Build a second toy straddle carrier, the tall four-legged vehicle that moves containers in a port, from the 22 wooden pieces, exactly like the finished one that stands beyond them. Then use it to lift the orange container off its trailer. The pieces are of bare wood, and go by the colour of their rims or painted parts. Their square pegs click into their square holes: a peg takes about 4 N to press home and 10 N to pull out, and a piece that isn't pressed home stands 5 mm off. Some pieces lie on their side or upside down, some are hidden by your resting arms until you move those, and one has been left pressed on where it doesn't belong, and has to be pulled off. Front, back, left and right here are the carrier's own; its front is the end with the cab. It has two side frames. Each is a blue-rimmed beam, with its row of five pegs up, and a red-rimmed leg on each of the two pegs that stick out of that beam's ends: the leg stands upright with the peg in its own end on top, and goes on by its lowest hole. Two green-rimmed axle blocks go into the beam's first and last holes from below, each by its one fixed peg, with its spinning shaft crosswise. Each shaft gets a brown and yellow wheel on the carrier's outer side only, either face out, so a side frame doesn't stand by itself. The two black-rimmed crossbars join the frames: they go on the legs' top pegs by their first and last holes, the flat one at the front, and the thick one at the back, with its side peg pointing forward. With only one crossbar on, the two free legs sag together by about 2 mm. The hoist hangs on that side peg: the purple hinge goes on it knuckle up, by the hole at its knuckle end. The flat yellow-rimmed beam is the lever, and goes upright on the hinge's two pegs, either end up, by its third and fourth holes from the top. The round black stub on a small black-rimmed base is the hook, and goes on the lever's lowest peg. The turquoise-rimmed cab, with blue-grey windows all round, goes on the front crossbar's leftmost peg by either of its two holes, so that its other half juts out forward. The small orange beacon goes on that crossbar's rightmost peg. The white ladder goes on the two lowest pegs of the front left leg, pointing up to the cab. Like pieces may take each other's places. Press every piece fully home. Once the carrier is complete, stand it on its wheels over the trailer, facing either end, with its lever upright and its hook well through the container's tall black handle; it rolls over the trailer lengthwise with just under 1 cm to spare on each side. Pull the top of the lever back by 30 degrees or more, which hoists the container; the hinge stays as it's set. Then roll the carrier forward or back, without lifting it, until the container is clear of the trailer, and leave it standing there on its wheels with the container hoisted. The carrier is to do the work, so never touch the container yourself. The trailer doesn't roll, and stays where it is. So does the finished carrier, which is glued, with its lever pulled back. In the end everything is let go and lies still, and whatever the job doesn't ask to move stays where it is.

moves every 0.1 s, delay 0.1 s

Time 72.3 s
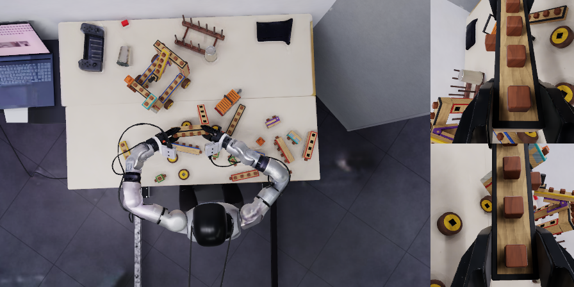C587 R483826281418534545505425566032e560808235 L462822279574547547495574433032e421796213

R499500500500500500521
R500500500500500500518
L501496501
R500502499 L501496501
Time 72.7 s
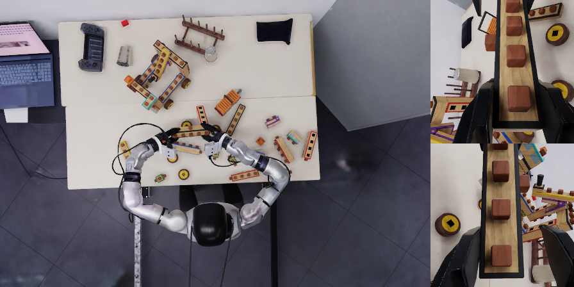C587 R483825281418533546506424565052e560808235 L461824279574549546494573432032e421796213

L501496501
L501496501
R506499496 L501497501
R513496493 L500497501
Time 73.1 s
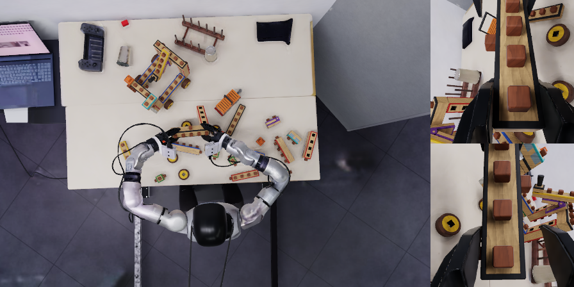C587 R484825281418534546505424565052e562807233 L462823279574549547495573432032e421796213

R522492486500499499512 L500498501
R528491482500498498512
R540491477505491490506
R550493475511484482500
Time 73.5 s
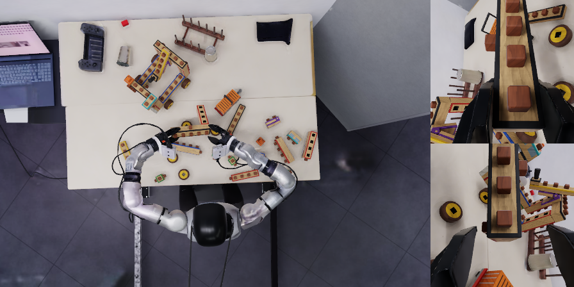C587 R497822276419539544496422562063e569802224 L461823279574548547495574433032e421796213

R557499474515479475500
R559504474517478473500
R561511475517478472500
R562517475516478472500
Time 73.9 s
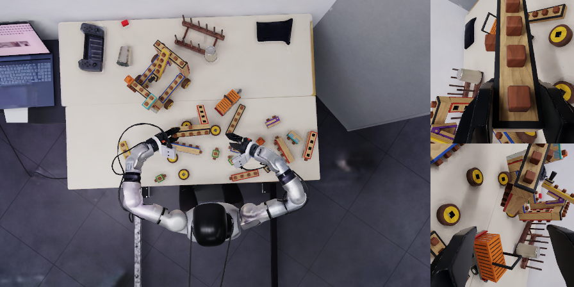C587 R516822269424553536462417542063e574796214 L461823279574548547495574433032e421796213

R563523476516479472500
R565526477516480472500
R565530477515480472500
R565532477514481472500
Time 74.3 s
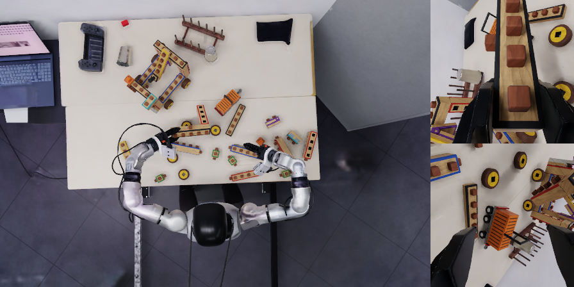C587 R537829262435569532430429509063e575793207 L461823279574548547495574432032e421796213

R565536478513482472500
R565537479514482472500
R562539480514481473500
R559541480514481474500
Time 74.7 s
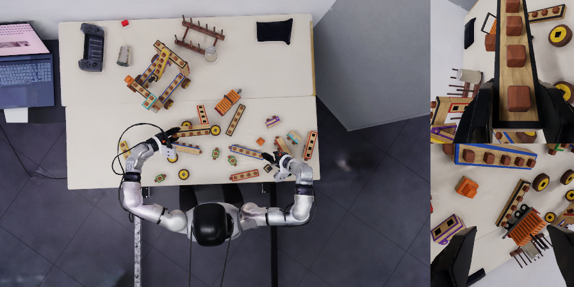C587 R559840255452581535412456482063e575789202 L461823279574548547495574432032e421796213

R556545480513482476500
R554547480513483477500
R550545481511485479500
R547540482510487481500
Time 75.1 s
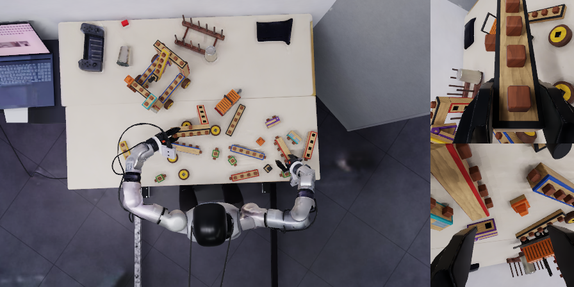C587 R576856251466585541410484458063e575788200 L461823279574548547495574432032e421796213

R538530484507491485500
R531522486504495488500
R521512488501498492500
R514507489498500495500
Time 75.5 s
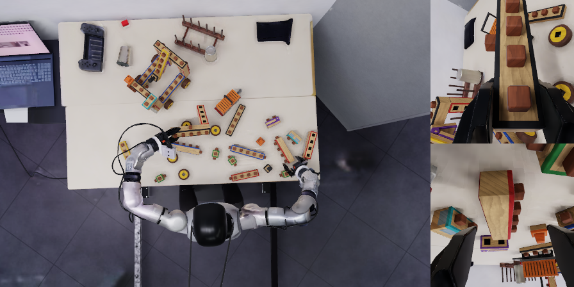C587 R584864249472584546414500449063e576792201 L461823279574548547495574432032e421796213

R511504489497501497500
R510505489497502497500
R509505489497502498500
R508505489496502498500
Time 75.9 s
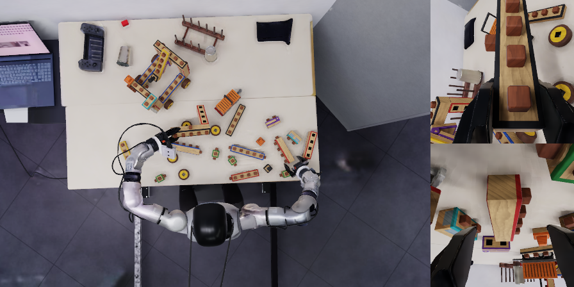C587 R585864248473585546414501449063e577793202 L461823279574548547495574432032e421796213

R506503492497502499500
R504502495
R503501497
R502500498
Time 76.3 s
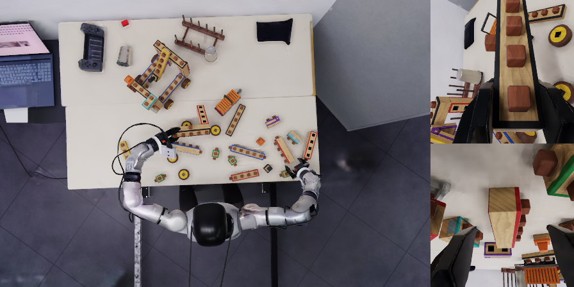C587 R586865247474586545414500450063e577793202 L461823279574548547495574432032e421796213

hold
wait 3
R499503501
R498506502500499499500
R496513505
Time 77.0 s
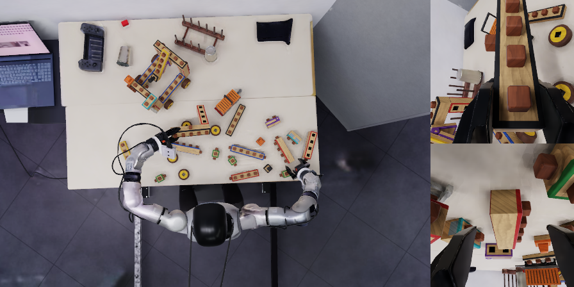C587 R586866246475586544413500450063e577794202 L461823279574548547495574432032e421796213

R495519508
R495519510
R496516511
R497511510
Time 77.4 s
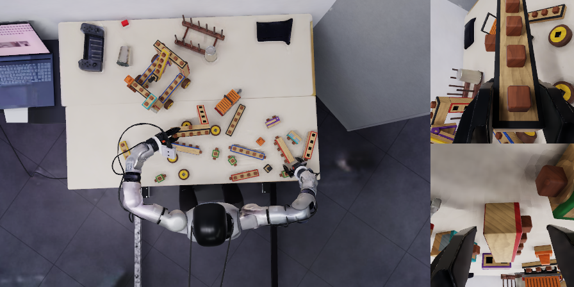C587 R584872248475586544414500450063e578798204 L461823279574548547495574432032e421796213

R497509508
R498504506500500500460
R498501505500500500460
R499500504501499500460
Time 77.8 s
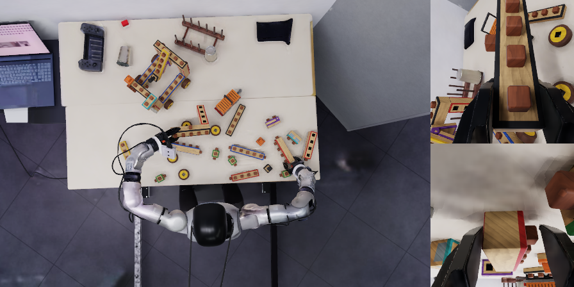C587 R584874250476587543413501450043e578800205 L461823279574548547495574432032e421796213

R498500503501499501460
R498500503501499501460
R497500503501499501460
R497500502
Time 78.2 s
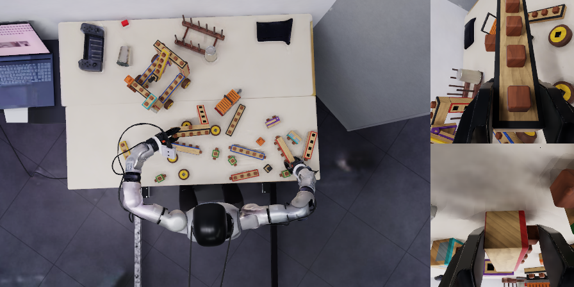C587 R584875250476587543413501450043e578800205 L461823279574548547495574432032e421796213

R498500502
R498500502
hold
hold
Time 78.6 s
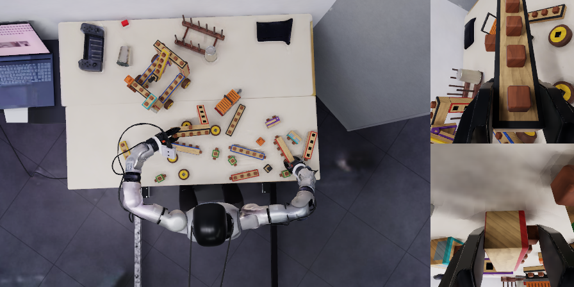C587 R584874250475586544414501449043e578800205 L462823279574548546495573432032e421796213

hold
L504500497494501495490
L509501495488502490490
L515501492478503483490
L518499490471503478490
L519498489468503475490
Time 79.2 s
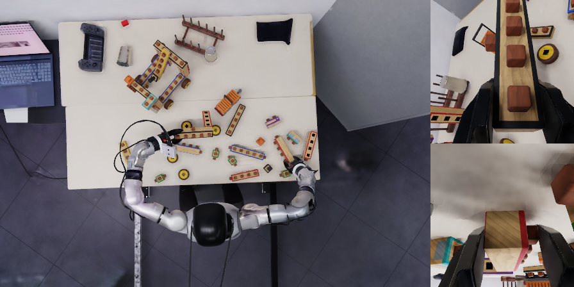C587 R584874250475586544414501449043e578800205 L467824276585543531505551414032e423798216

L519497488467503474490
R500493500 L519498488467503474490
R500486500 L520497488467503474490
R493475498499499502490 L520497488467504474490
